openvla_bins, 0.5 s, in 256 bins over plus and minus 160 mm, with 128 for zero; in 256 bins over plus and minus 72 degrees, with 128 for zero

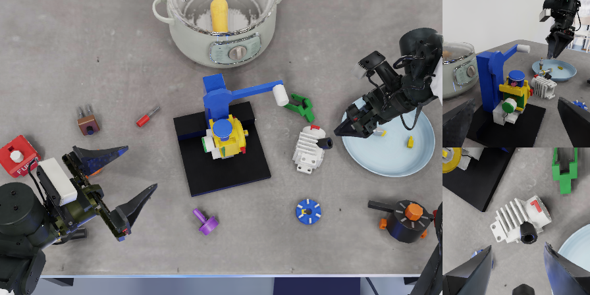R 234 -39 836, -52 36 77, 66 -40 63, 47. L -135 36 707, 79 -50 37, 61 71 -34, 80. Camera 878, 0 -41 -91

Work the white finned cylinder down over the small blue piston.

135 135 143 124 127 135 140 128 128 128 128 128 128 231
